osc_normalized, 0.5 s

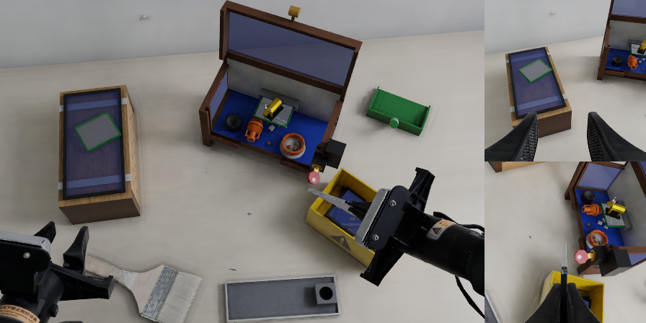R 266 -169 223, 62 46 -63, 75 -59 31, 4. L 258 227 282, 86 -23 -46, -28 -96 -2, 38. Camera 4 33 950, 44 -6 -89, -13 -99 0

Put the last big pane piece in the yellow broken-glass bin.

[-0.038, -0.148, -0.314, -0.185, -0.197, -0.115, 1.00, 0.000, 0.000, 0.000, 0.000, 0.000, 0.000, 0.24]
